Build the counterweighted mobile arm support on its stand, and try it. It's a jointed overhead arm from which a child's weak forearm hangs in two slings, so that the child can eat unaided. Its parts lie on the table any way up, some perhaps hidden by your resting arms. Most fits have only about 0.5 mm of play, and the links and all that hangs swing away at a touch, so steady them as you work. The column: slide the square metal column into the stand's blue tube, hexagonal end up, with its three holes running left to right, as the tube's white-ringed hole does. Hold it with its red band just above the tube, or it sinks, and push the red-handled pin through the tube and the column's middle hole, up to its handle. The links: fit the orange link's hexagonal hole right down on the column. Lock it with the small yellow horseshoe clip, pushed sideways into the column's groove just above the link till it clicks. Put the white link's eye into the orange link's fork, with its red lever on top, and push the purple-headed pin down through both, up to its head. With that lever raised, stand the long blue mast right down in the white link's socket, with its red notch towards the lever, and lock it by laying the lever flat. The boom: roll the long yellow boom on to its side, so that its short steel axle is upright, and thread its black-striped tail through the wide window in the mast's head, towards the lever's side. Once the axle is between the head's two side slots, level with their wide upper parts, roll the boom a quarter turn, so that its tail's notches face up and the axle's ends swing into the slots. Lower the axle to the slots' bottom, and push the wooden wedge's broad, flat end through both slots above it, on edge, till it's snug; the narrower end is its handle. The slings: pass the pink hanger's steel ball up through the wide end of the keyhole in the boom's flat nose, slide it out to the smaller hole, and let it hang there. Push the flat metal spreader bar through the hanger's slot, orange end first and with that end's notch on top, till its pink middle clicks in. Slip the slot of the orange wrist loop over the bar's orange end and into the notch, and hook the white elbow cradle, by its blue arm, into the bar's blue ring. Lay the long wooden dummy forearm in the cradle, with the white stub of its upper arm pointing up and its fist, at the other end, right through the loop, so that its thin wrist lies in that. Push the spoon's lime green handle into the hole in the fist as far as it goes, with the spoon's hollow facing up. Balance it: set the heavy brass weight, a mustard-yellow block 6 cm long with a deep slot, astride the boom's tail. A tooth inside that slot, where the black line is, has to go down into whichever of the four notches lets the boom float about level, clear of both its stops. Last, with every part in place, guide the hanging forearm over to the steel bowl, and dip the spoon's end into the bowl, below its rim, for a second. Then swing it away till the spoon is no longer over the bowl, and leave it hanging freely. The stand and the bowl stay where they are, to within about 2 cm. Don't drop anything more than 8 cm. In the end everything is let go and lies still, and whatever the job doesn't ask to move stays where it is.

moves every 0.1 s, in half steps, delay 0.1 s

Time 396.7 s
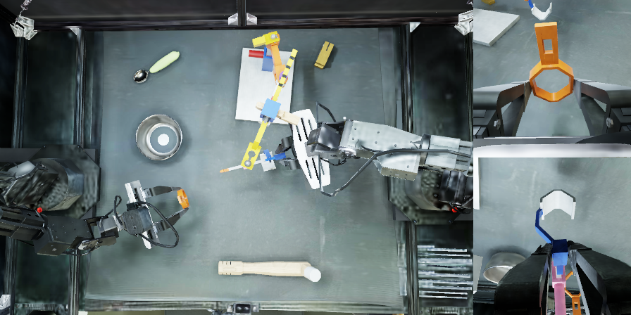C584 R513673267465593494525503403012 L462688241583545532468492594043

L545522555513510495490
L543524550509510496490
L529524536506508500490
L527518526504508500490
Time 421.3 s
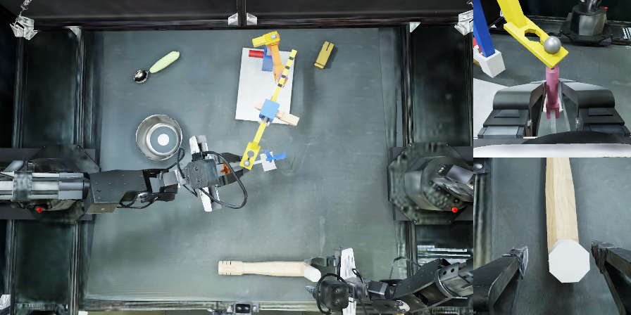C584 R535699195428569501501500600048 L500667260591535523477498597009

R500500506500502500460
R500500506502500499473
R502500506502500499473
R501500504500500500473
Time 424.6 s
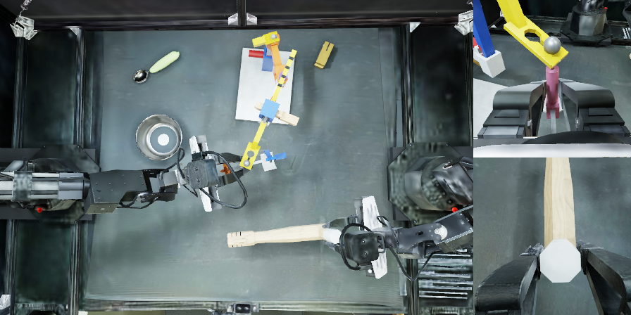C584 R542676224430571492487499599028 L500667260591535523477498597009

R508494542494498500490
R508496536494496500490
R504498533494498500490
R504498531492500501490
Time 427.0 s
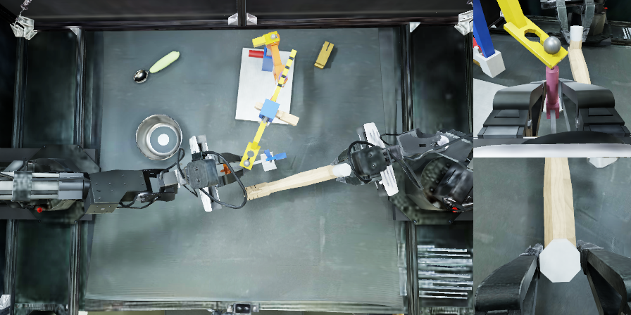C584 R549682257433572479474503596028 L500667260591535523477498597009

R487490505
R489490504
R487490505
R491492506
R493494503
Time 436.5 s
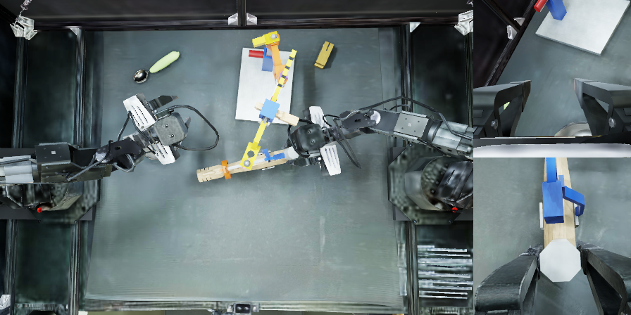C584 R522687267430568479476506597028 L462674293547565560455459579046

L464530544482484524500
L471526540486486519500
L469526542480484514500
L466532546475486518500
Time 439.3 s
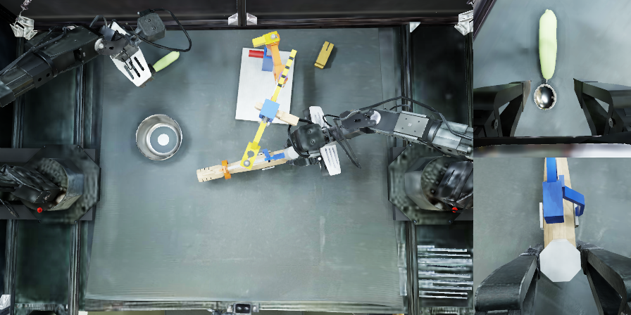C584 R522687267430568479476506597028 L436696324518597514442498582046

L501498513
L502498510
L502498510
L500498511
L500498511
L502498510
L502498510
L500498511
L500498511
L502498510
L500498511
L503520518
L507538523505498496500
L506534521505498496500
L504532516
L502534510
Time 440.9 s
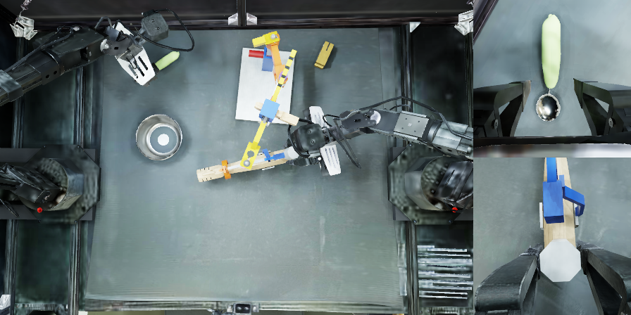C584 R522687267430568479476506597028 L437701326519597516442498582046

L500534506
L497526503
L496522501
L496524501
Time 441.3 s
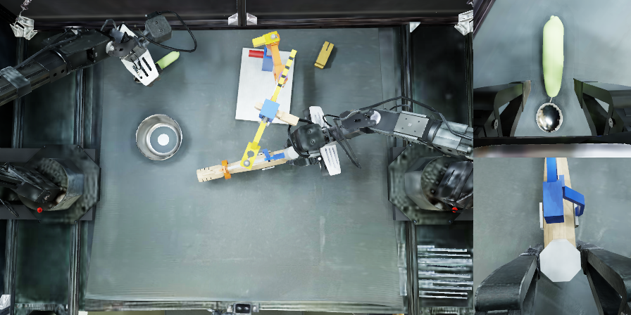C584 R522687267430568479476506597028 L438705328519597516442498582046

L496524501
L496520500
L496514500
L496512500
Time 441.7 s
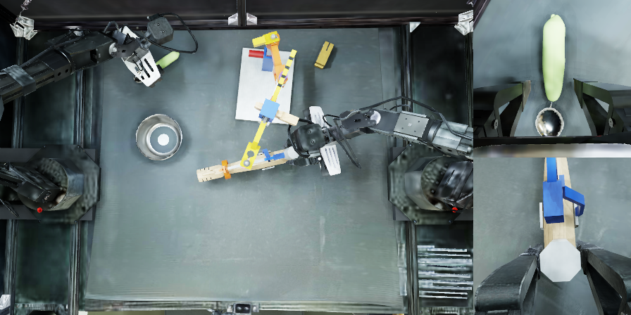C584 R522687267430568479476506597028 L438707328519597516442498581046

L496510500
L493508498
L493508494498500501500
L494508490
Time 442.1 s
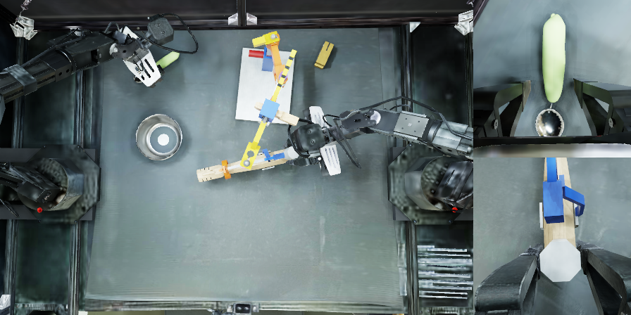C584 R522687267430568479476506597028 L438708328519597516442498582046

L494506491
L495506493
L499504496
L497504497
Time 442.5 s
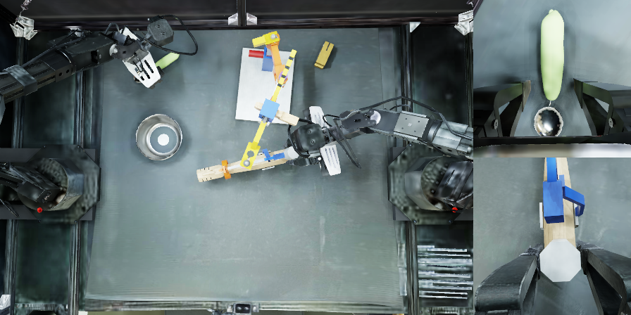C584 R522687267430568479476506597028 L438708327519597515442498582046

L497504497
L499504496
L499504496
L499504496
L499504496
L499504496
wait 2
L498500501500500500460
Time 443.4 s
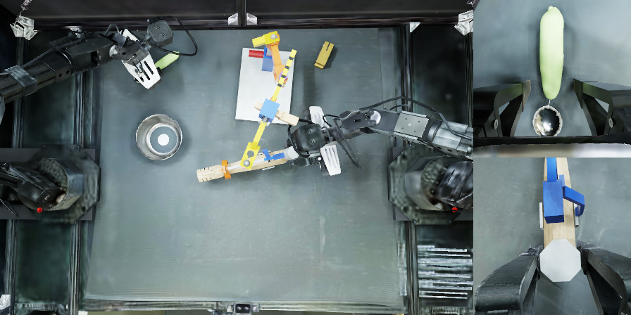C584 R522687267430568479476506597028 L438709327519597516442498582046

L500498500500500500460
L500498500500500500467
L501498502500502500483
L501498502500502500483
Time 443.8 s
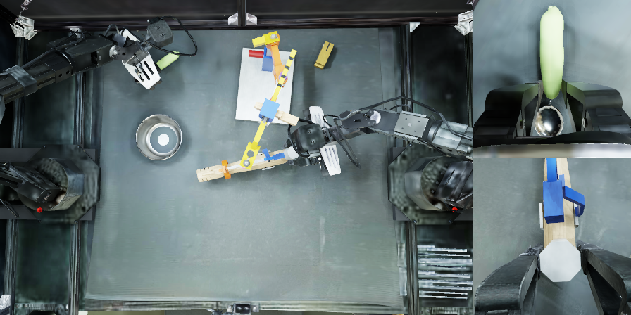C584 R522687267430568479476506597028 L438709327519597516442498582017

L501498502500500500483
hold
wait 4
L501480502
L501462502
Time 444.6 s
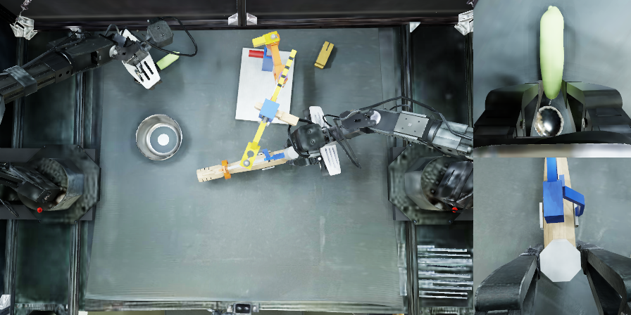C584 R522687267430568479476506597028 L437709326519597515442499582017

L503446503
L507436502
L514428481507498495490
L519424460510496494490
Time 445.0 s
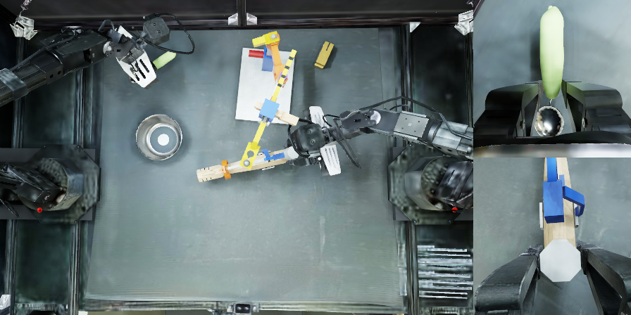C584 R522687267430568479476506597028 L437702325518597514441499581017

L520424430512498491490
L513426409511502489490
L508430400512504487490
L504436395514506486490
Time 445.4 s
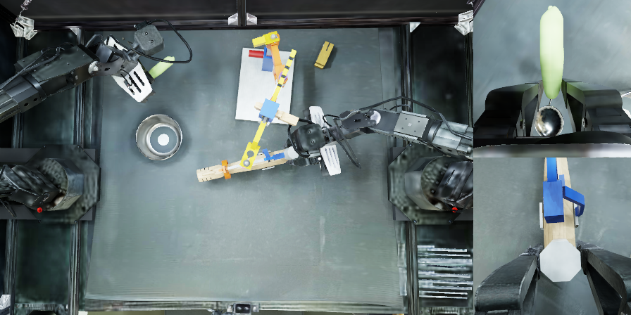C584 R522687267430568479476506597028 L440688313524595520439498579017

L503448404511510485490
L500462414510512487490
L500470423508510488490
L499478421504514490490
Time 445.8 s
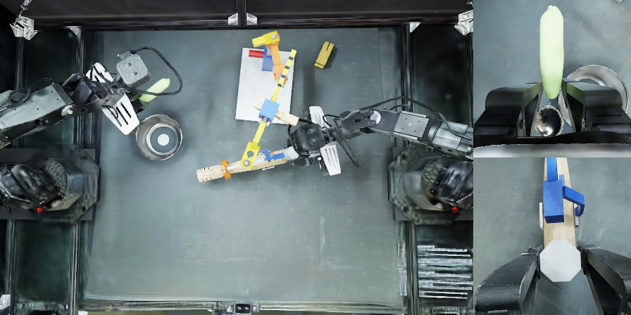C584 R522687267430568479476506597028 L440678296534591525442499582017

L501482420504516488490
L500486423503516490490
L501496420502518493490
L502504418499522496490
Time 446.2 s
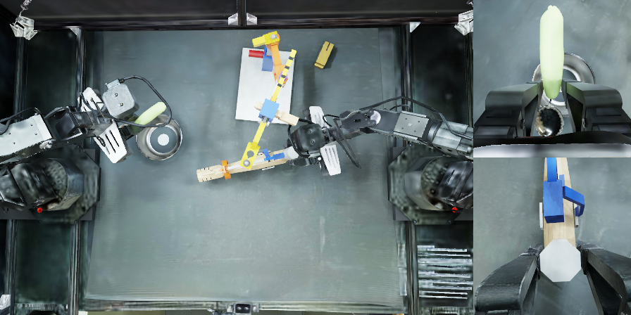C584 R522687267430568479476506597028 L440673282543587524449501586017

L503512419497522497490
L503524421495522504490
L504536423494522511490
L504538428494522513490
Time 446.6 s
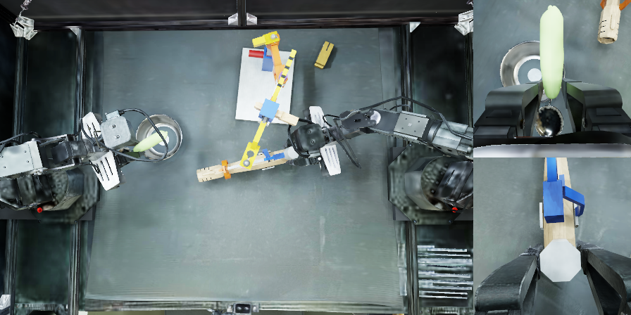C584 R522687267430568479476506597028 L440674267548586516460505592017

L502552435494520522490
L502562441494518528490
L504560449497516529490
L506556461498512527490
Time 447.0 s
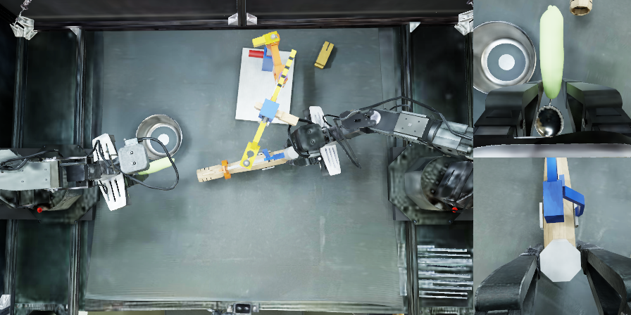C584 R522687267430568479476506597028 L440683255539592507470505595017

L510546470501508523490
L515538477501506519490
L516530481502508516490
L515518488502506510490
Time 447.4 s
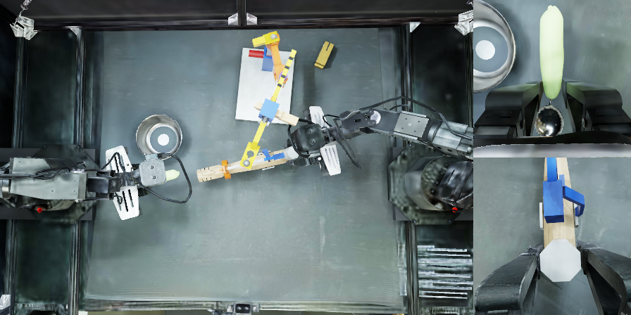C584 R522687267430568479476506597028 L440691250526597505474502596017

L517514493500504506490
L520512496500502506490
L522512496
L522510496502504506490
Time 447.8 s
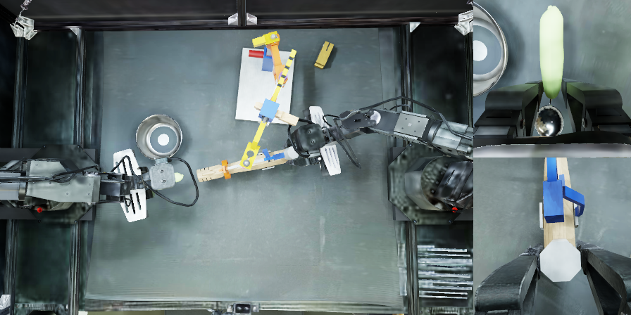C584 R522687267430568479476506597028 L442694249520598505475500597017

L518508497
L521504498
L522502502
L518500502
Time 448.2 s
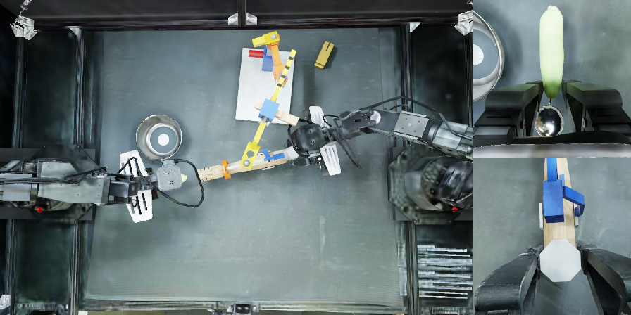C584 R522687267430568479476506597028 L443696248518598505475500597017

L513500501
L511500500
L511500500
L509500501
L510500503
L510500503
L511498500
L509500501
L511498500
L511498500
L509500501
L512498502
L509500501
L516498502498500501490
L523498504495498504490
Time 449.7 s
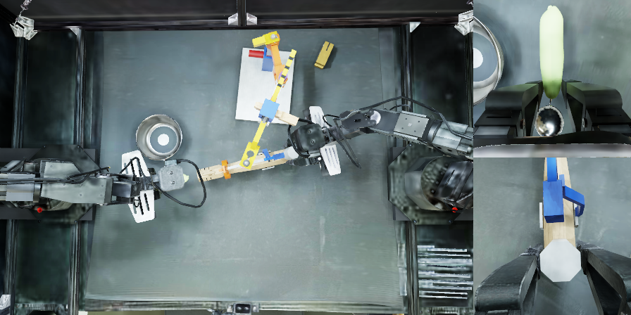C584 R522687267430568479476506597028 L444696248518598505476500597017

L528500506495496504490
L532500509497496503490
L532500509
L530500510
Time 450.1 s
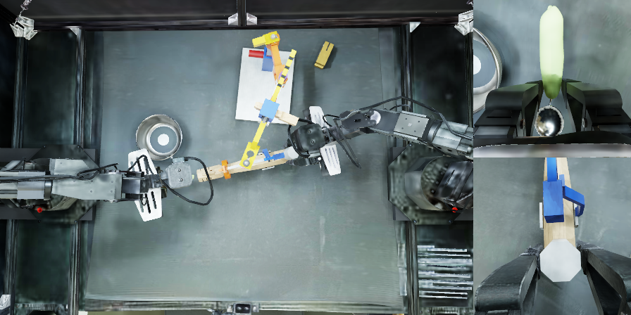C584 R522687267430568479476506597028 L448696249516599503474501597017

L530500510
L530500510
L523500508
L523498508
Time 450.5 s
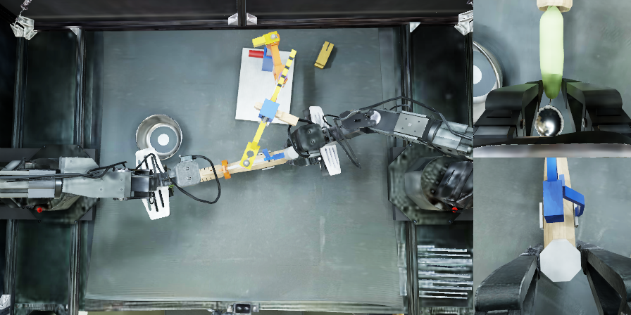C584 R522687267430568479476506597028 L451696249515599503474501597017

L523500508
L523500508
L523498508
L521500509
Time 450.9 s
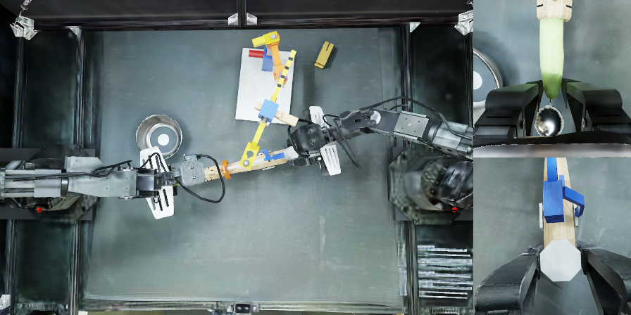C584 R522687267430568479476506597028 L454696250515599503474501597017

L518498508
L514500509
L512500508
L509500507
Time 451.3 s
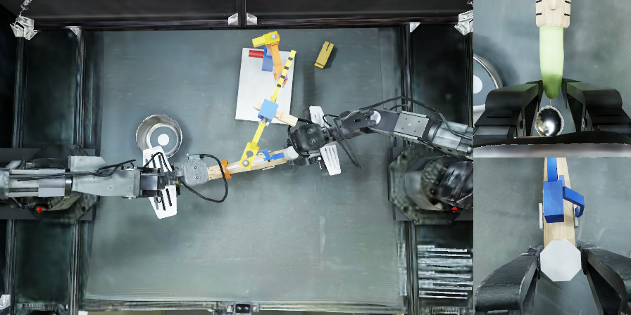C584 R521687267430568479477506597028 L455696250515599502474502597017

L509498507
L509498507
L509498507
L509500507
L509500507
L507500506
L507500506
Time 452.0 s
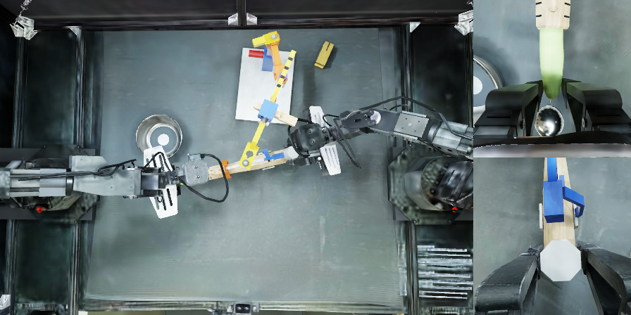C584 R521687267430568479477506597028 L456695250515599502474502597017

L507500506
L507500506
L507500506
L505500507
L507500506
L505500507
L507500506
L507500506
R497496497 L514498507
R491492495499500503490 L522496511500498496490
R493494494 L526496511
R493494494 L528496510
R494494496 L530496512
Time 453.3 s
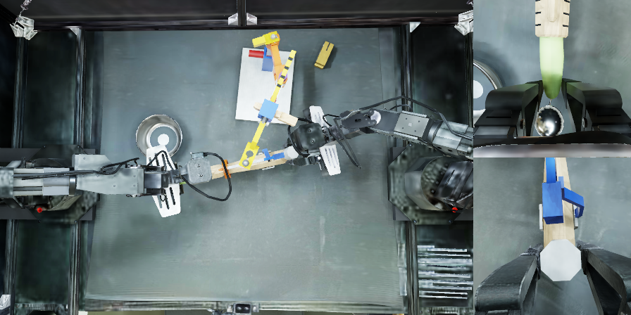C584 R521687267429567479478507597028 L458695251516599502474502597017

R493496494 L532496511
R494496496 L532496511
R494494496 L537492513502498495490
R491492493499498503490 L545488515503498490490
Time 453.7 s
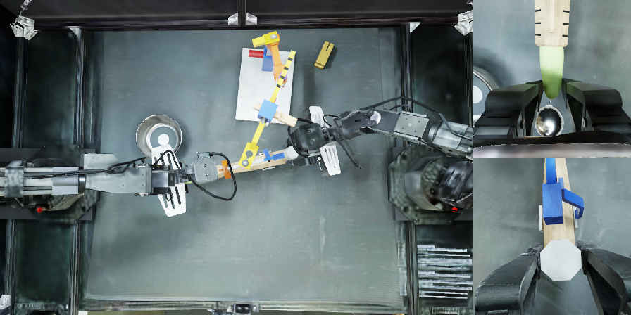C584 R521687267429568479477506597028 L459696251513599502474502597017

R486488491498498505490 L550484517503498486490
R483486490498498505490 L552478518502498484490
R480484488496498506490 L556474521503498481490
R481486486496498506490 L556472521503498481490
